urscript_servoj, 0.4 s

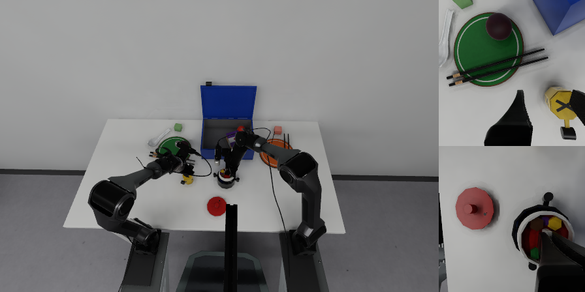R joints 35 115 -81 22 61 -62, 276 -10 75, -18 29 -94, 98 -2 -20, 6. L joints -25 84 -42 21 29 -13, 295 190 93, 43 -3 -90, -47 -86 -19, 62. Camera -194 15 988, 55 1 -83, 1 -100 -1
servoj([0.6061, 2.0137, -1.4198, 0.3894, 1.0647, -1.0866]) # right
rq_move(240) # right
servoj([-0.4322, 1.4731, -0.7272, 0.3708, 0.5058, -0.2327]) # left
rq_move(96) # left

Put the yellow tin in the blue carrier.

servoj([0.6768, 1.9444, -1.2458, 0.2969, 0.7982, -1.0361]) # right
rq_move(255) # right
servoj([-0.4272, 1.2408, -0.5548, 0.0518, 0.4600, -0.0809]) # left
